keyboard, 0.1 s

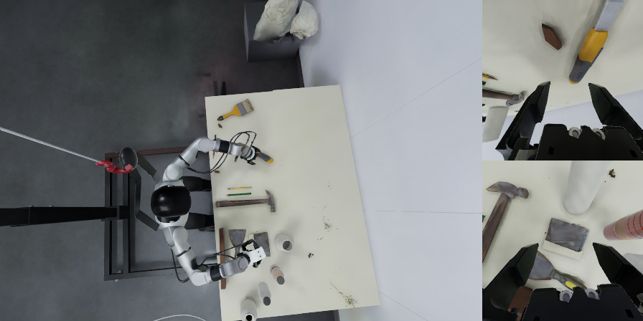R 83 1242 -197, 51 83 23, 41 0 -91, 81. L 99 1304 261, 49 87 -8, 43 -16 89, 59. Camera 1360, 1 98 19, 100 -1 0

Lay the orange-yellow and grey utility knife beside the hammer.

L> d1 r2 w3 e1 z2
